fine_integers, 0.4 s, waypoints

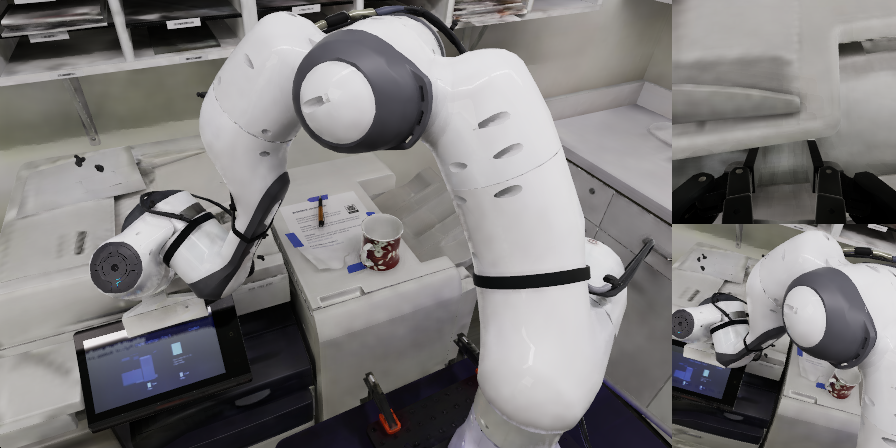R 569 368 51, 69 -18 -70, -16 -98 9, 41. Camera -184 358 710, 70 -34 -63, -44 -90 0
56870,36844,5056,27626,-1721,11407,4082

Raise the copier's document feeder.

58207,36887,3409,27530,-1806,11302,3982
